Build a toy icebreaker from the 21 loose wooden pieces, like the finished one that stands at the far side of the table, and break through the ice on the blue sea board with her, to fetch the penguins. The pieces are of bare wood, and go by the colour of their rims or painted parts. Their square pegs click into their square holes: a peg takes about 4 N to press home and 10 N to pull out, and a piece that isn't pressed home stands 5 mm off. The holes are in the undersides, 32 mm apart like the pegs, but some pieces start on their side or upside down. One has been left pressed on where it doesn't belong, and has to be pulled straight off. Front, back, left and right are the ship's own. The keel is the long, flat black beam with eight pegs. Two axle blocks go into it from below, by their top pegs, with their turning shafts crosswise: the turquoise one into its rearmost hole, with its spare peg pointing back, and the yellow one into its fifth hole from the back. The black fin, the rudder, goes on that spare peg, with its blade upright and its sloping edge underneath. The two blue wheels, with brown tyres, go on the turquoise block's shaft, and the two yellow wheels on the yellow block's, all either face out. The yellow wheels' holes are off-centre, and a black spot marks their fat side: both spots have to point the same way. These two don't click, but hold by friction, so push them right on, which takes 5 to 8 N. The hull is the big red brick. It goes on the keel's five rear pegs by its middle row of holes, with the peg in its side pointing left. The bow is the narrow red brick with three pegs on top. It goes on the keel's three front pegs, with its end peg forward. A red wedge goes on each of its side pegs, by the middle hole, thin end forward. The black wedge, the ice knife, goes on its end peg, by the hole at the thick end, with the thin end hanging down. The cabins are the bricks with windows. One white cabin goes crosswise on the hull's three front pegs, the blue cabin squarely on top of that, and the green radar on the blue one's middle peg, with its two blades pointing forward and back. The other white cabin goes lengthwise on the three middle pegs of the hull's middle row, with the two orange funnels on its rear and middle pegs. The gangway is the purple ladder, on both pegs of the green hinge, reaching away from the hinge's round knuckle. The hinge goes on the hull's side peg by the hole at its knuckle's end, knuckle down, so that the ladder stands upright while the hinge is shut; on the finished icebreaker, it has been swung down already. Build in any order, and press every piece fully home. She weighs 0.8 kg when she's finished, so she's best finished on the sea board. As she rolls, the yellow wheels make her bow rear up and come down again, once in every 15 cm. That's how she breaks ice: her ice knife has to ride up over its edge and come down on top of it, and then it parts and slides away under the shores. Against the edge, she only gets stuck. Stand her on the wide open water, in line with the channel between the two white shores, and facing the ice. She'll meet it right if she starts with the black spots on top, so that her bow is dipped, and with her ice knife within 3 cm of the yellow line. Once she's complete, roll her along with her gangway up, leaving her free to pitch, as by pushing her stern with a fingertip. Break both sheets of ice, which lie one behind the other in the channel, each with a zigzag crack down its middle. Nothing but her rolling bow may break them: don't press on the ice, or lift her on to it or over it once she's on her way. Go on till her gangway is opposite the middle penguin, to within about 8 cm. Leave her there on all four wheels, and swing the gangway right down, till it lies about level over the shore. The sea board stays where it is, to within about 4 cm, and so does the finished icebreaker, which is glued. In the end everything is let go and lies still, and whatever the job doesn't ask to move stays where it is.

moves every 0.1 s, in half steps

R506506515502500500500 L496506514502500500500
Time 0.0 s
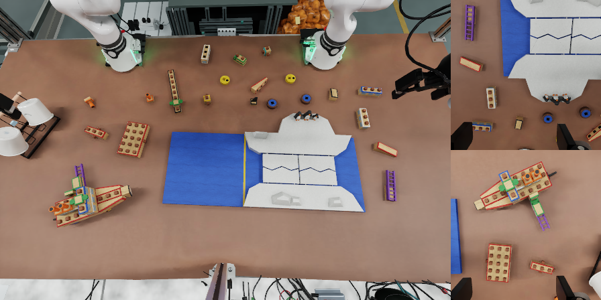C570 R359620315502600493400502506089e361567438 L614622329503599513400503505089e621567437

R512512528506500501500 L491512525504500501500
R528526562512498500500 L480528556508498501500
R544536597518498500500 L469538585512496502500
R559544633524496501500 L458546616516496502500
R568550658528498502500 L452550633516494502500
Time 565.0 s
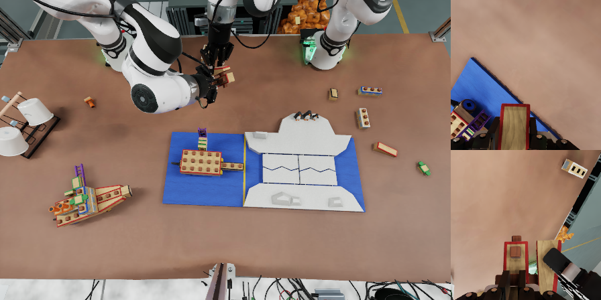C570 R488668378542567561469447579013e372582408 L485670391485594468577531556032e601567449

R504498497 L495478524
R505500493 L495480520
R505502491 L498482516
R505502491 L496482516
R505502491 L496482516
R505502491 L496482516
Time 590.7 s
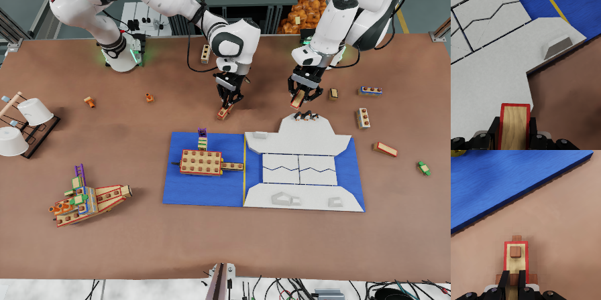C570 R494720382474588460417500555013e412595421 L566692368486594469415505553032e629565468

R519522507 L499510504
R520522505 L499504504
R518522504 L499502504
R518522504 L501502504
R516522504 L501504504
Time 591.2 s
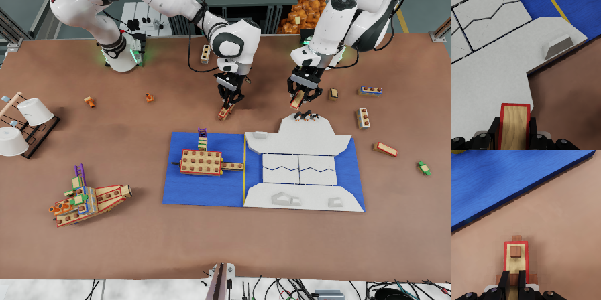C570 R495721382475588460416501555013e413595422 L566692368487594468415506553032e628565467

R512516504 L501504504
R508510501 L501502504
R504502499
hold
hold
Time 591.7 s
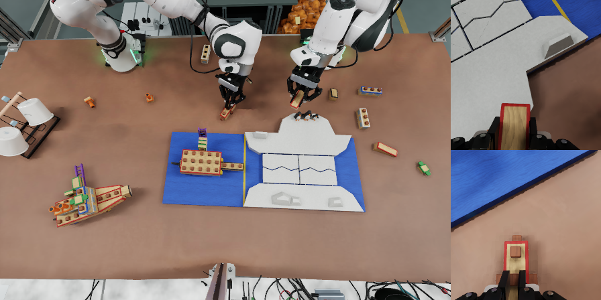C570 R497723382475588460416501554013e414597422 L566693369487594468415506552032e628565467

hold
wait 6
R498500500
R500498500
R500498502500500500514
R500498502500500498512
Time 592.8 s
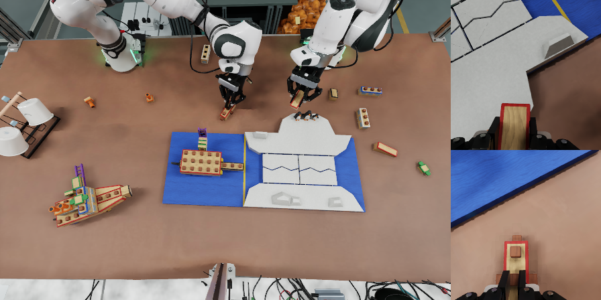C570 R497723382475588460416501554016e414597422 L566693369487594468415506552032e628565467

R500498502500502498512
hold
R498494500
R500490500
R500490500
R500490502
R498490502
R498492502
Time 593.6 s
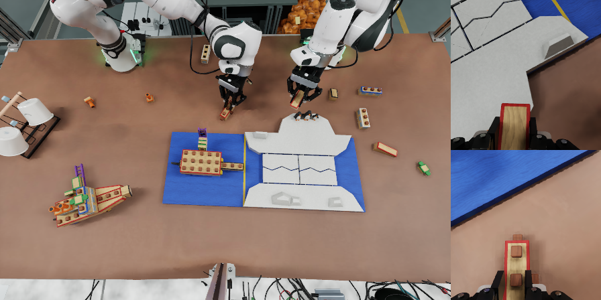C570 R497724382476589460416501554025e414597422 L566693369487594468415506552032e628565467

R497492504
R496494503
R496496503
R498484512
R502470518
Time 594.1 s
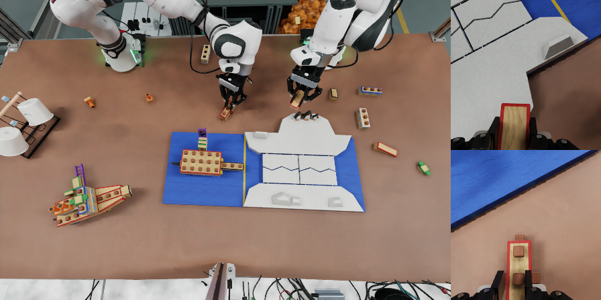C570 R498722382476588460416502554025e414597422 L566693369487594468415506552032e628565468

R506450527502500502500
R508432533
R502436531509488507514
R499446522517476510514
R491462509528456516513
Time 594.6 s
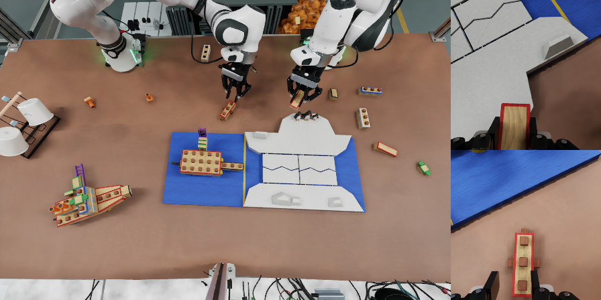C570 R502712387479589460412500547038e411592424 L566693369487594468415506552032e628565468

R482476500536440519500
R477482493542428520500
R481484493544420516500
R482484496545416512500
R486482498543414508500
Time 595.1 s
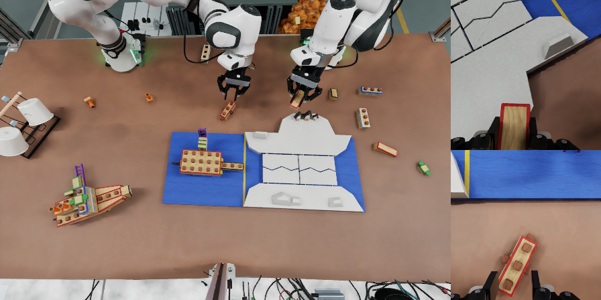C570 R499707384484595473401484501038e404589419 L566693369487594468415506552032e628565468

R486482500542412506500
R488482500540412503500
R490484503534418499500
R492484503531424496500e460486485
R492486503527422492500e458486484
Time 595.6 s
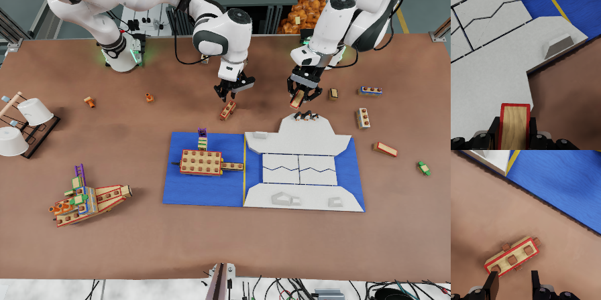C570 R498704382493599488415488449038e396588414 L566693369487594468415506552032e628565468

R492488501526416489500
R490488501526412485500
R490492499526410483500
R490496497525408481500
R496502497525408479500
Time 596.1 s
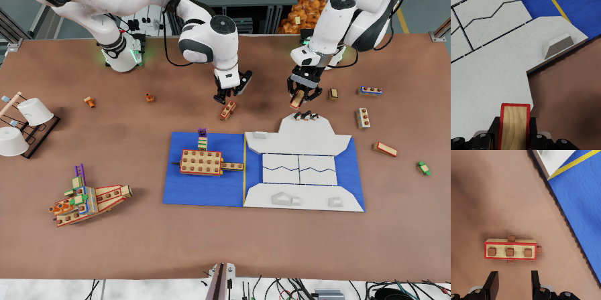C570 R495701379503600500456501410038e387587409 L566693369487594468415506552032e628565468

R502510502527410477500
R508514503529412476500
R511516506527420475500e466548437
R513516506525428475500e470550439
R514512504524426471500
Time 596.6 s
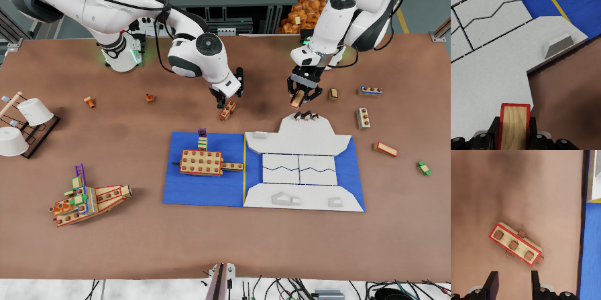C570 R492703378509599513503512401038e380591401 L566693369487594468415506552032e628565468

R516508500523422467500
R514506498521418460500
R513508496522416458500
R511510493518418456500
R511510493516420454500
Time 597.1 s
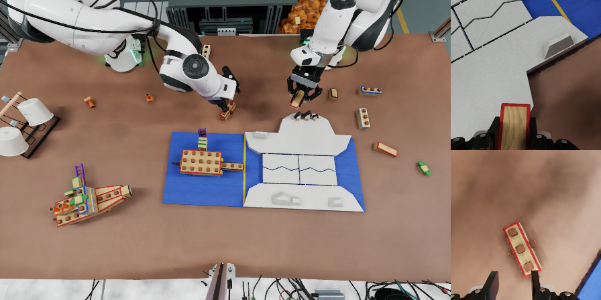C570 R492705377519594528558513420038e371600392 L566693369487594468415506552032e628565468

R511510493514430457500
R511508493511440461500
R511506495510454469500
R510504497507466477500
R510500499506478485500
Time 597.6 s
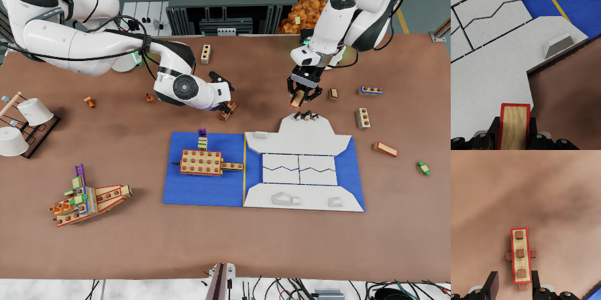C570 R492707376526589539581502442038e365610385 L566693369487594468415506552032e628565468

R510498501505486491500
R508498501505490495500
R504498499504492497500
R504500499504494497500
R504502497504496497500
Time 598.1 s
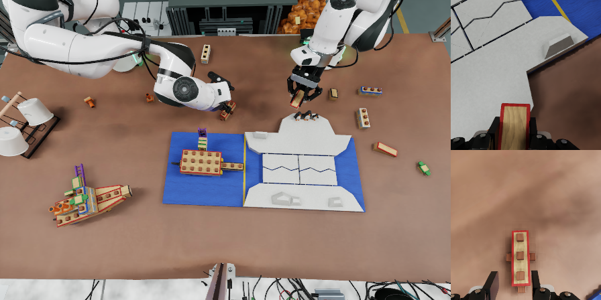C570 R492706376526588540584501445038e364612384 L566693369487594468415506552032e628565468

R506504499
R504504501
hold
hold
hold
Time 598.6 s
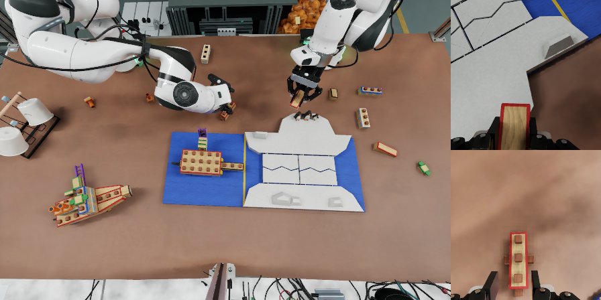C570 R493707376527586543584500446038e364615382 L566693369487594468415506552032e628565468

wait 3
R496500497
R496500497
R499514506
R504528513
R511548522
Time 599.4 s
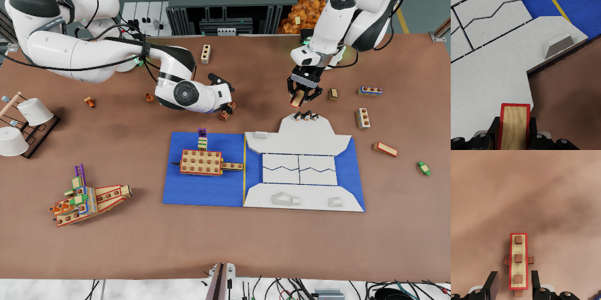C570 R493708376526587543585501447038e364615382 L566693369487594468415506552032e628565468

R516560528
R520560529
R525554527
R523546525
R521540521501506496500
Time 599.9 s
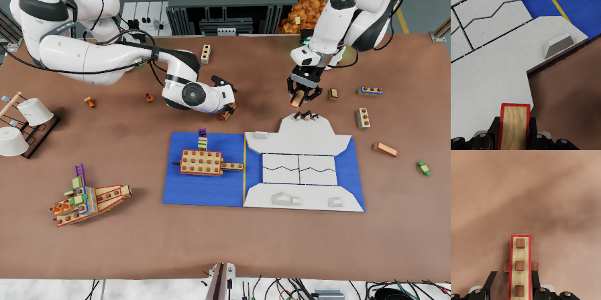C570 R495716380524587542586501449038e368617382 L566693369487594468415506552032e628565468

R518534518501506496500
R516526514503506496500
R514524514502508498500
R514524514502508498500
R516526514500508498500
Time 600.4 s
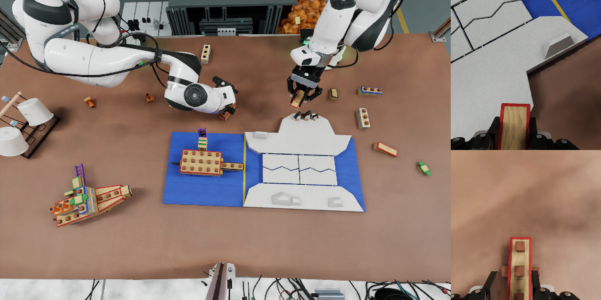C570 R495719382524587542586501449038e369619381 L566693369487594468415506552032e628565468

R518528515500506498500
R516524514503506496500
R515518512503508496500
R513514508503508496500
R511512506502508498500
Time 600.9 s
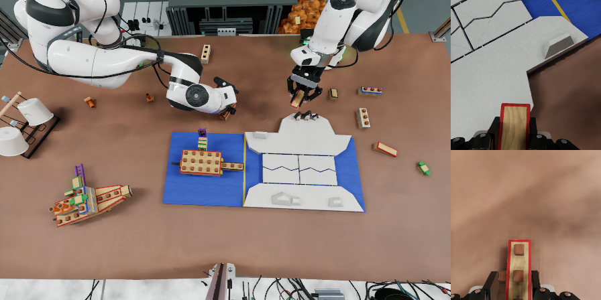C570 R496721383524587542586501449038e370620381 L566693369487594468415506552032e628565468

R509512505500508498500
R509510505500506498500
R509510507
R505508507
R503504504
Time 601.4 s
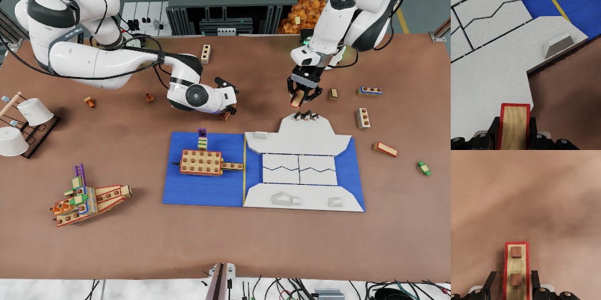C570 R497722384526587542585500447038e370621381 L566693369487594468415506552032e628565468

hold
hold
hold
hold
R498498498500500500461
R498498498500500500461
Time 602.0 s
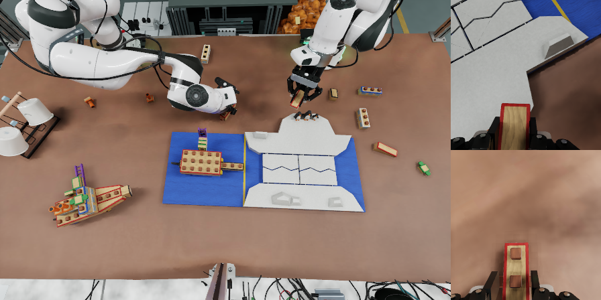C570 R498723384526587542584500446029e370621381 L566693369487594468415506552032e628565468

R498498498500500500462
R498498498500500500478
R498498498500500500487
R498498498500500500487
R498498498500500500487
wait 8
R500482502
R500466502
R498444500505514507490
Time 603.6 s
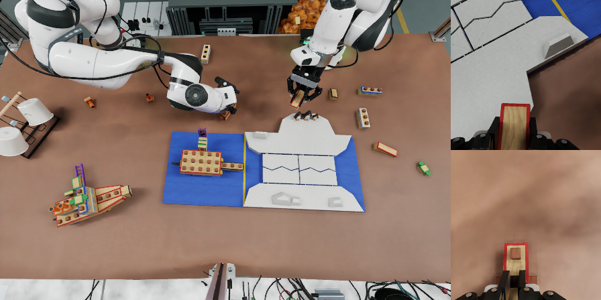C570 R498722383527587542584499446013e370621381 L566693369487594468415506552032e628565468

R492428501510526513490
R486430502519546525490
R479438503526558532490
R477450503531568536490
R475456505533574539490
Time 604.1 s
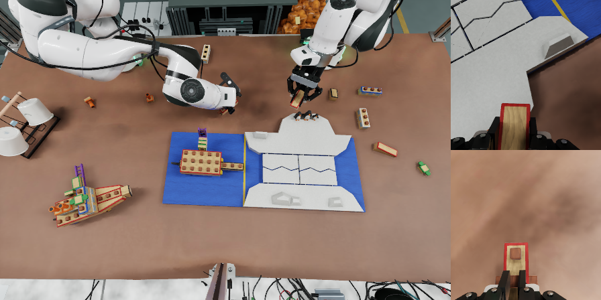C570 R499710382530585543565515426013e369615383 L566693369487594468415506552032e628565468

R475460505535576541490
R475462505537578543490
R475462503536578545490
R476462501536578545490
R476462499536576545490
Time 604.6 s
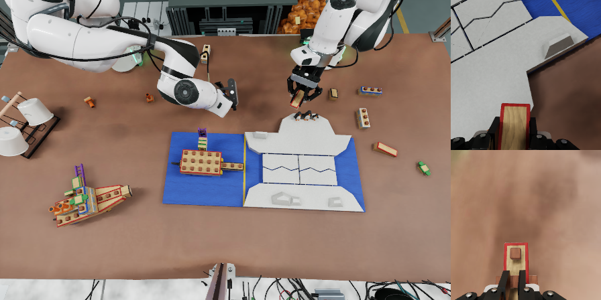C570 R497702381532582547510547412013e368607387 L566693369487594468415506552032e628565468

R476462497536576545490
R478460497536576545490e513438542
R478460497538576547490e515440542
R478460497538576547490
R482458498538574549490
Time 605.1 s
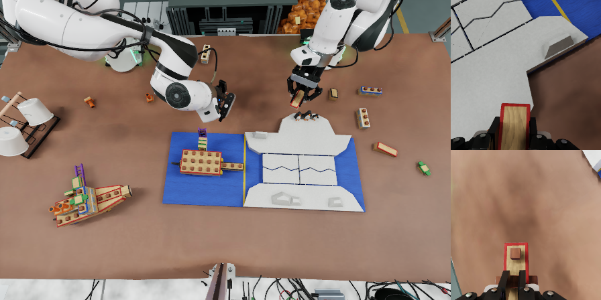C570 R494696380535579551455562435013e369599392 L566693369487594468415506552032e628565468

R486458498538574547490
R488458498538572547490
R490456497538572547490 L490496501498506498490
R490456497540572548490 L480490501499514496490
R493454495540572550490 L453478506495532489490
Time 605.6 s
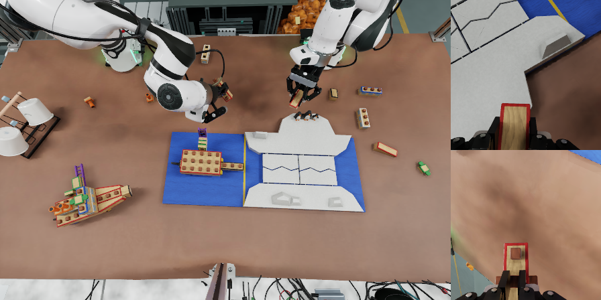C570 R492689380537576554417553481013e370593397 L565692369486594468417507556032e628565468

R493452495542572548490 L432466509492546485490
R495450493542570548490 L407452514489562478490
R495448493542570548490 L393444518487574474490
R497446494542570548490e525466540 L386438525486582472490
R499446494544570548490 L383438527486584470490
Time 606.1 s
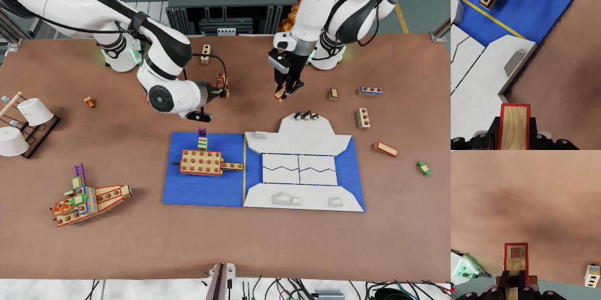C570 R490683379539573556409523534013e371588402 L547684374485594468450520584032e629565467

R499444494544568550490 L393444528486580472490
R499444494544568550490 L402450525486574472490
R499442494544566548490 L420460522487564474490
R499442494544566548490 L435470520489556476490
R499444494544564546490 L449476521491552479490
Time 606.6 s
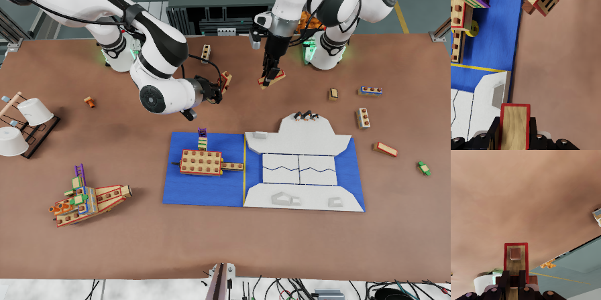C570 R488676378540570559432481570013e373584407 L531673381484593467495532595032e630565466

R499446494544562546490 L456478526491550479490
R501450494539554539490 L452478524490550481490
R503454494534546535490 L447474521490550481490
R506460497525534524490 L431464521487560476490
R508464499520524517490 L414456523485570474490
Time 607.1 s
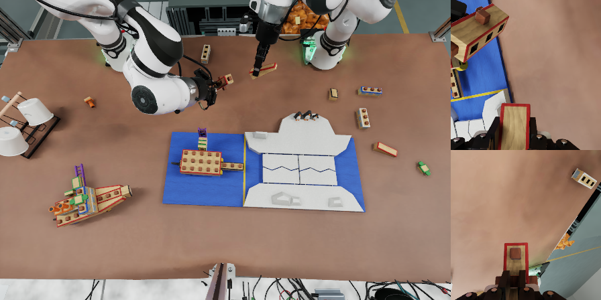C570 R487671377542568560464452580013e373582409 L523667388483593468531536588032e631565465

R508470501513514508490 L400454523484574472490
R508474501510508503490 L392458522484576470490
R510476499506504501490 L399470517486566472490
R510478499504504499490 L406480510489558474490
R510478501 L425492500493542479490
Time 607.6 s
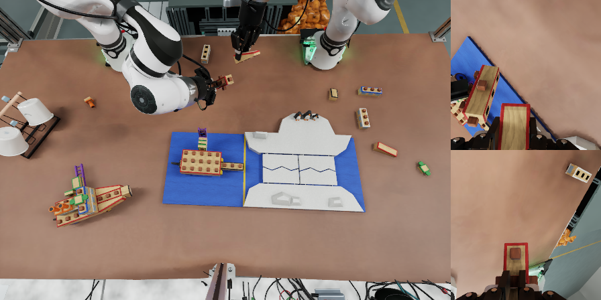C570 R487671377542568560469448580013e373582410 L509657395482593467568536564032e628564463

R510478501 L442500494494530483490
R506480501 L459508489495518489490
R504486499 L472512486497510492490
R502492498 L480514485497504494490
L482514485
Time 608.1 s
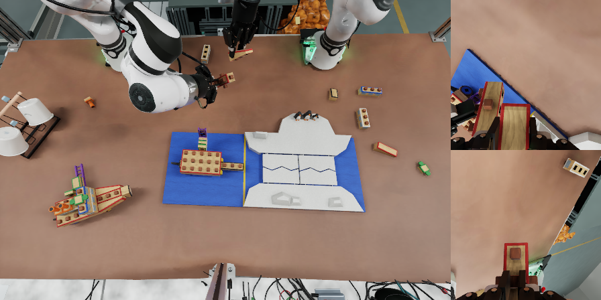C570 R488667377543567560469448580013e374581411 L504655396482593468578533554032e624564460

L482514485
L481516487
L483514488
L487512490
L491506493
